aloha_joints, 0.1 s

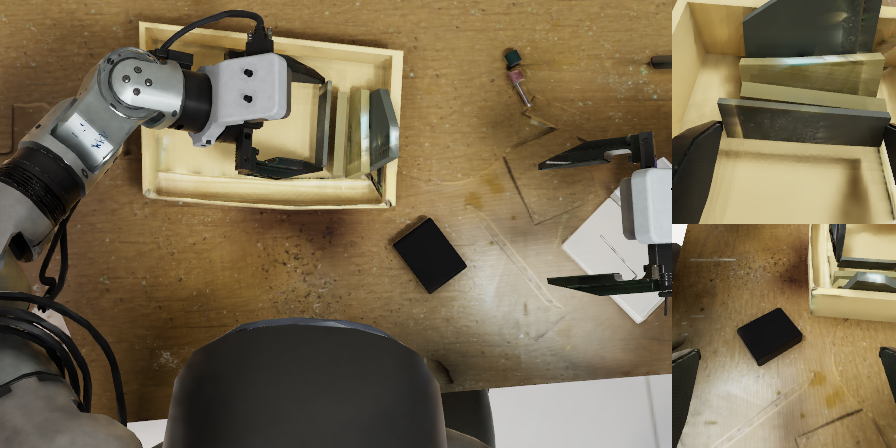R joints -12 -70 7 5 42 -16 88, 189 -174 127, -7 87 -49, 100 7 -2, 82. L joints -60 47 -68 25 -44 -4 -53, 277 18 29, -4 -86 -51, -100 1 6, 73. Camera 126 11 844, 8 -2 -100, 2 -100 2
[-1.042, 0.819, -1.182, 0.436, -0.772, -0.075, -0.933, 0.89, -0.208, -1.219, 0.128, 0.080, 0.731, -0.275, 1.540, 1.00]

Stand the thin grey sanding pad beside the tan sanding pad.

[-1.024, 0.764, -1.190, 0.500, -0.755, -0.105, -0.925, 0.75, -0.208, -1.219, 0.128, 0.080, 0.731, -0.275, 1.540, 1.00]
